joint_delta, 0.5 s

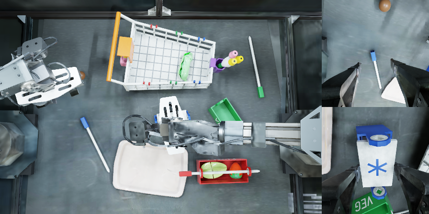R joints -4 20 6 -12 62 -5, 65 -42 66, 18 1 -98, 98 13 18, 52. L joints 30 -17 35 2 72 -81, 126 253 151, 2 1 -100, 34 -94 0, 48. Camera 0 1 862, 14 -1 -99, 0 -100 1

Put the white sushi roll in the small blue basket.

R478511482567508446487 L500500500500500500501
